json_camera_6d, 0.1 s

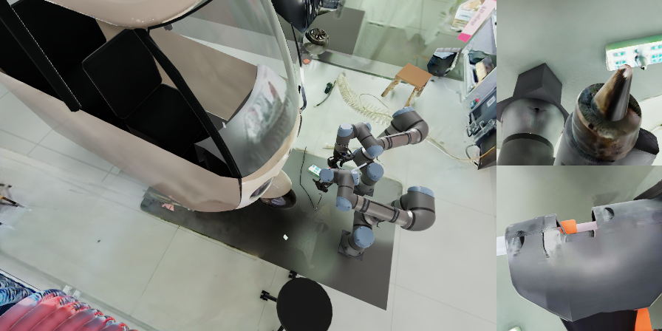R 566 10 1625, 8 69 72, -94 29 -17, 64. L 542 82 1601, 43 11 89, -64 -66 39, 57. Camera 1934, 0 -50 -87
{"right": {"position": [0.566, 0.010, 1.625], "rotation": [0.326, 0.659, -0.678, -0.942, 0.291, -0.170], "gripper": 0.064}, "left": {"position": [0.542, 0.082, 1.601], "rotation": [-0.629, 0.746, 0.218, -0.645, -0.657, 0.390], "gripper": 0.057}}

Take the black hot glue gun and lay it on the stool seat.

{"right": {"position": [0.566, -0.042, 1.589], "rotation": [0.325, 0.658, -0.679, -0.942, 0.290, -0.170], "gripper": 0.064}, "left": {"position": [0.542, 0.082, 1.601], "rotation": [-0.629, 0.746, 0.217, -0.645, -0.657, 0.390], "gripper": 0.017}}
